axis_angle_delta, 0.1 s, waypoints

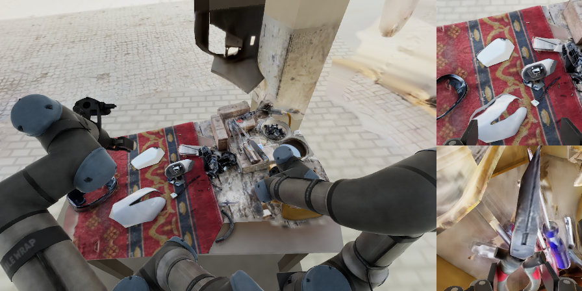R 398 -374 67, -11 -44 -89, 86 -50 14, 50. L 374 335 474, 46 -1 -89, -1 -100 1, 87. Camera -73 33 1000, 65 -3 -76, -5 -100 0

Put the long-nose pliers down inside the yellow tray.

right position: -0.2 -0.2 -0.9; rotation: 0.10 0.99 -0.08 0.1; gripper: 1.6
